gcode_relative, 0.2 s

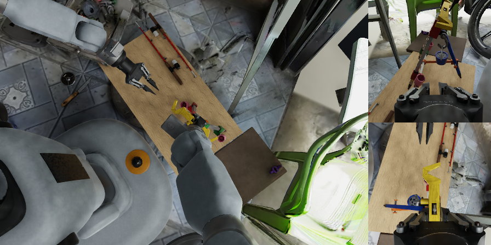R 433 -30 446, 30 31 -90, 91 18 37, 22. L 399 164 361, 28 -73 -62, -93 -36 0, 19. Camera 279 -181 1424, 13 17 -98, 81 -58 0

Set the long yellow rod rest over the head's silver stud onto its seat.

T1 G91 G1 X2.1 Y-0.1 Z-3.9 A0.0 B0.0 C0.0 S0.0
T2 G91 G1 X0.0 Y0.0 Z0.0 A0.0 B0.0 C0.0 S20.0
